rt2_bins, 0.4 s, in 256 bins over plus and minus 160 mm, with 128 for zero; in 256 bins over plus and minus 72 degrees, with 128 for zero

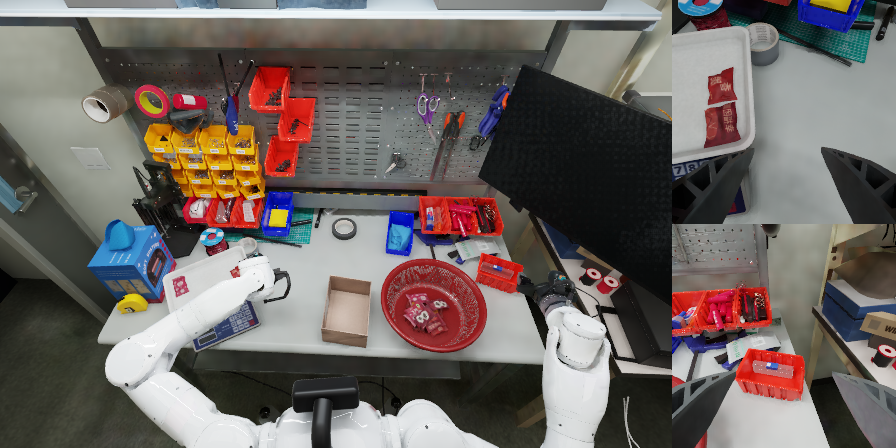R 397 -638 260, 84 -28 -47, -32 -95 0, 77. L 508 197 163, 53 13 -84, 24 -97 0, 54. Camera -126 -18 1120, 67 -3 -74, -6 -100 -2

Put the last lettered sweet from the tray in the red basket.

0 128 128 128 128 128 128 0 136 185 129 127 132 148 74
